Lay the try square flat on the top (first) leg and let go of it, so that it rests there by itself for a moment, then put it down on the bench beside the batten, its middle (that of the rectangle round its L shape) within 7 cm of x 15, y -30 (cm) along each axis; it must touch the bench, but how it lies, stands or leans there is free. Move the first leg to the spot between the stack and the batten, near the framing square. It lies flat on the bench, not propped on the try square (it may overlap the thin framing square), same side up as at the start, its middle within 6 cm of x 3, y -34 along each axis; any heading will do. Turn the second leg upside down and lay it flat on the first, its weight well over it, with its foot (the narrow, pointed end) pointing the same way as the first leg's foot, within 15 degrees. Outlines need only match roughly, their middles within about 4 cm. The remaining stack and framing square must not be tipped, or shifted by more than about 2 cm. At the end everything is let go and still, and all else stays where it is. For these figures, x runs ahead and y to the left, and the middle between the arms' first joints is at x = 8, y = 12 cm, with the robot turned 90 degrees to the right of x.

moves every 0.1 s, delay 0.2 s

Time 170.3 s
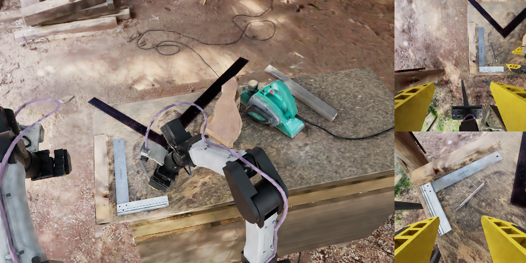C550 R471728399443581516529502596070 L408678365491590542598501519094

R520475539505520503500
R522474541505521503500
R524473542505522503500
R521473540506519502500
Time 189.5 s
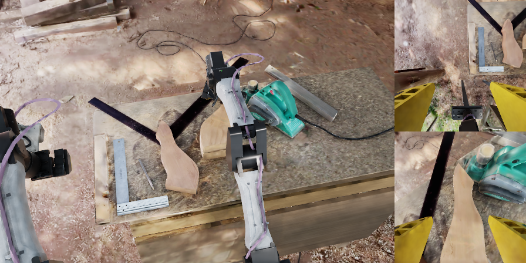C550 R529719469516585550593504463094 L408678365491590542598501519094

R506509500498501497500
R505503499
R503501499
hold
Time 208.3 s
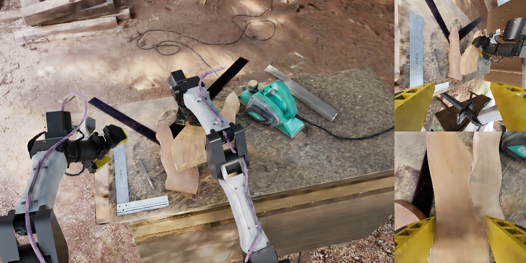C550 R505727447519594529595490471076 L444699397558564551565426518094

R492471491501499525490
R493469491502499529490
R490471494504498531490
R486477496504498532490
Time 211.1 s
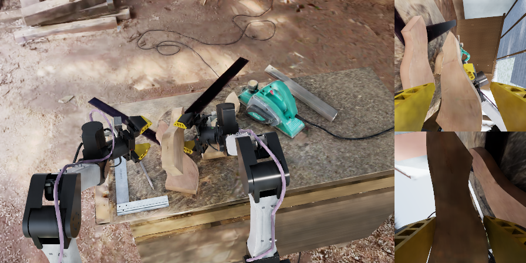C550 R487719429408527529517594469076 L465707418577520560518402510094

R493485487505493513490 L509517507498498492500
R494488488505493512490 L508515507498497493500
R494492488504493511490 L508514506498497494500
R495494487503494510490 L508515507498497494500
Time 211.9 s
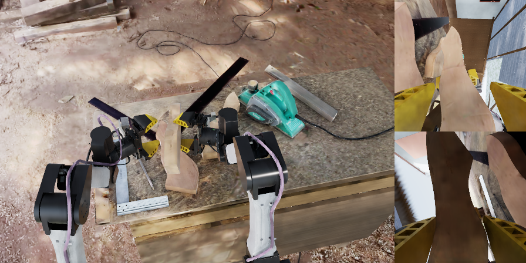C550 R485715428405510528502596472076 L470709422579509560505400507094

R497497489503495503490 L502512502498498499500
R497498491503496503490 L502513502498498499500
R498497494504497502490 L502512502497498499500
R498496497504498501490 L501510501
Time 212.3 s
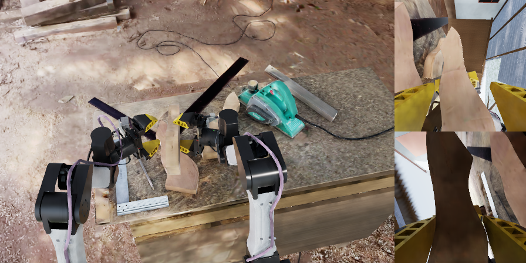C550 R485714426404508526500596472076 L471709422579507561504400507094

R500495499504500501490 L500506500
R500496501 L499504499
R500498501 L500503498
L500503498
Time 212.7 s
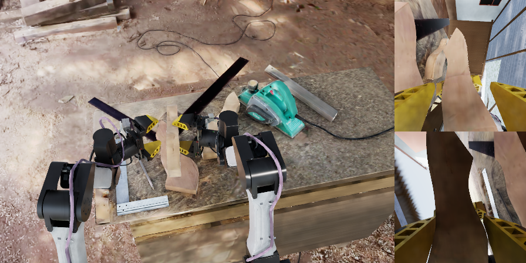C550 R484714425403505523499597474076 L471711423578508562503400508094

hold
R501501502
R501501502
R501501502
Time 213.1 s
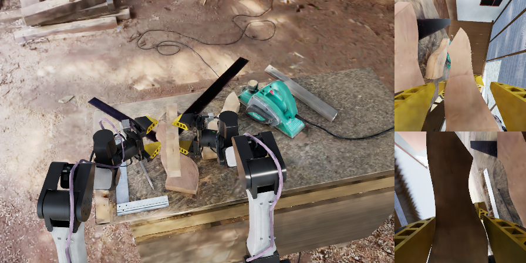C550 R484713425403505523499597476076 L471712422578508562503400509094

R501501502
R501501502
hold
hold
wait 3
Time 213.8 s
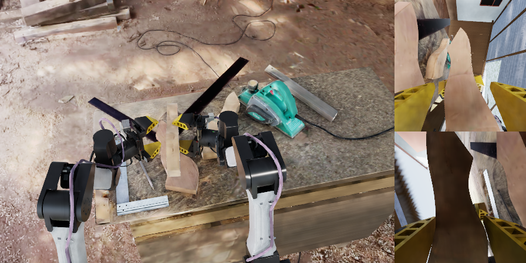C550 R484713425403505524499597476076 L471712422578508562503400509094

L507500506
L513501512
L513500511
L513498515
L510496515501499501500
L510494517
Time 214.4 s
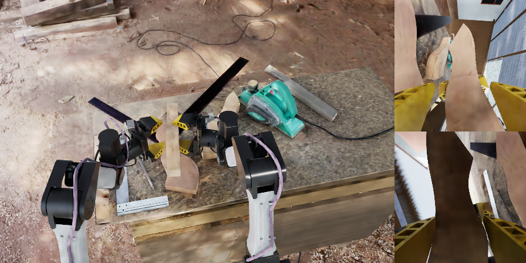C550 R484713425403505524499597475076 L475713424579509561504401510094

L508496513
L507497511
L506498511
L506497512
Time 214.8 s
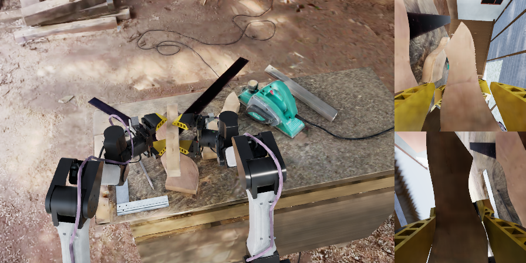C550 R484713425403505524499597475076 L478713427579509561504401510094

L508497511500500501500
L508496511
L507496510
L505497509
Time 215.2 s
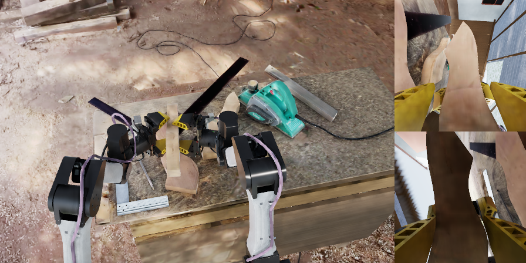C550 R484713425403505524499597475076 L480713429578510561504401511094

L502498507
L501497506
L501496505
L501495505
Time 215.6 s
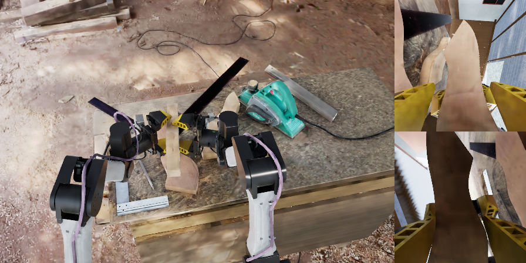C550 R484713425403505524499597475076 L481714430578510561504401512094

L501495505
L501496504
L500498503
hold
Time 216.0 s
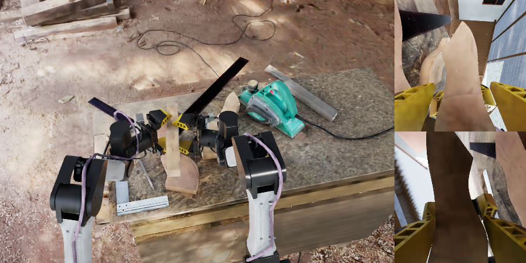C550 R484713425403505524499597475076 L481713430578510561504401511094

hold
hold
hold
hold
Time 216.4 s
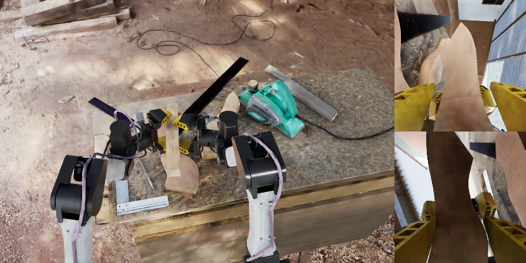C550 R484713425403505524499597475076 L481713431578510561505401510094

hold
L502499501
L504500503
L504500503500500500460
L503501501500500500460
L501501500500500500460
L501499500500500500460
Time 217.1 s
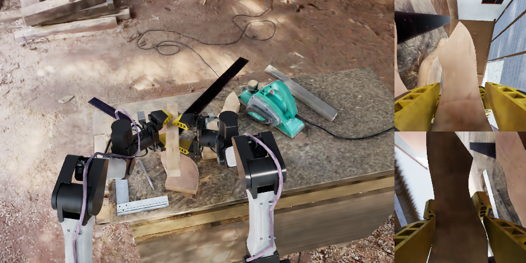C550 R484713425403505524499597475076 L482713432578510561505401510071

L500498500500500500460
L500498500500500500460
hold
hold
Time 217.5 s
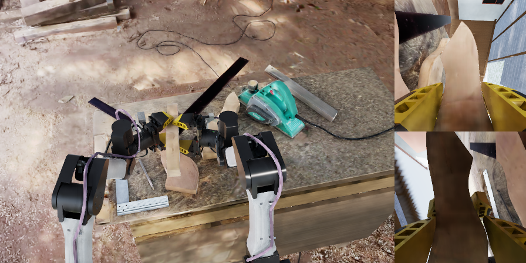C550 R484713425403505524499597475076 L482713432578510561505401510066

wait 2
R500500500500499500519
R500500500500499500519
R500500500500499500517
L500493500
L501489500503500497490
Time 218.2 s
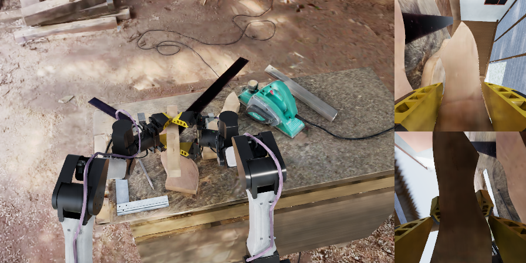C550 R484713425403505524499597475094 L482715432578513562507401512065

L501490500503500498490
L501490500503500498490
R514499497 L500491500503500498490
R529499494 L501492499502500498490
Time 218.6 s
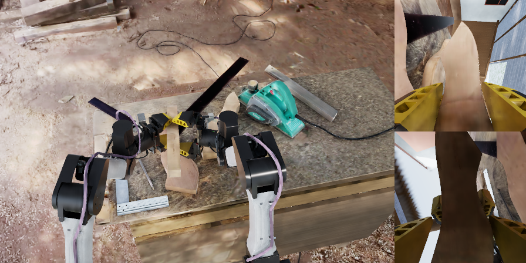C550 R484713425403505523499597475094 L482715432578513562507401512065

R540498491 L501493499
R547495491499506497500 L499498500501500505490
R545493490499510495500 L497503501499500513490
R533495490498509495500 L496504502499500515490
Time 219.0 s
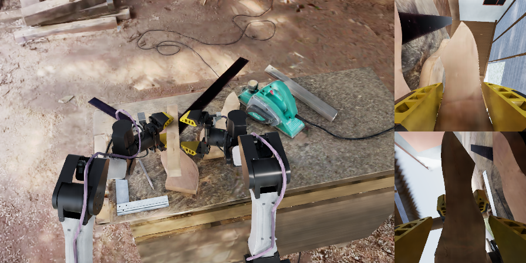C550 R493712426403504525498597476094 L482714432578511562506401511065

R533497493498512494500 L495501503499499519490
R536501497496515493500 L495494503500500521490
R534505498494515493500 L495489502501500519490
R537502501495517492500 L496489501501501520490
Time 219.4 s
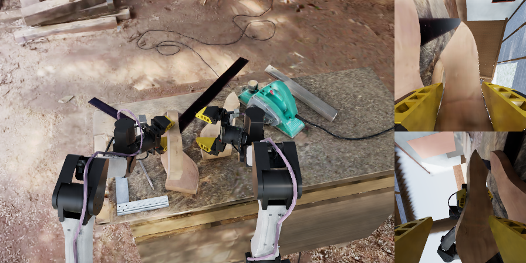C550 R504706425406506534499598480094 L481720432575524561519403516065

R539503501495519492500 L496493500500501521490
R534505501494517493500 L496496499499501519490
R523508499495512495500 L495497498499501521490
R510513498494507497500 L494497497498501524490
